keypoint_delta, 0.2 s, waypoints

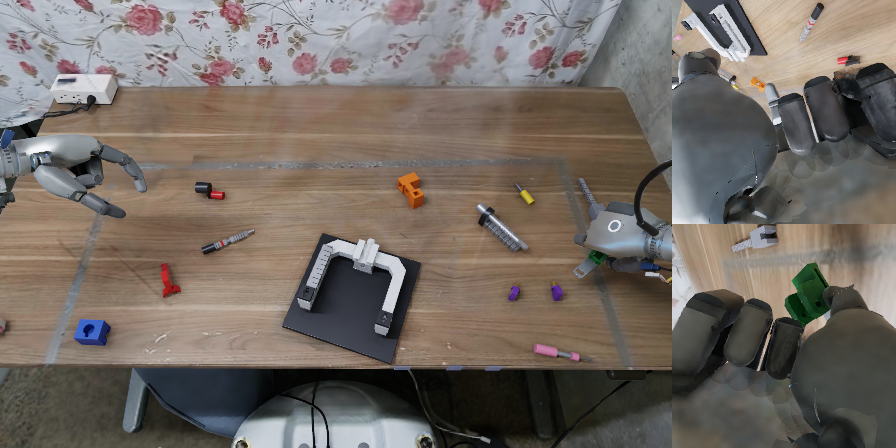R 480 767 439, 39 86 32, 58 4 -81, 23, tips -50 -137 238, -49 -170 238, -18 -133 139, 0 -134 138, 15 -145 126. L -325 612 441, 58 73 -36, 13 35 93, 56, tips -68 131 222, -70 199 222, -27 150 121, -12 153 121, 8 162 108. Camera 866, 0 84 55, 100 0 0

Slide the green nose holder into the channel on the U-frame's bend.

R474498506510500487484499525i500500500 L500500500500501504499498496t500500500i500499500
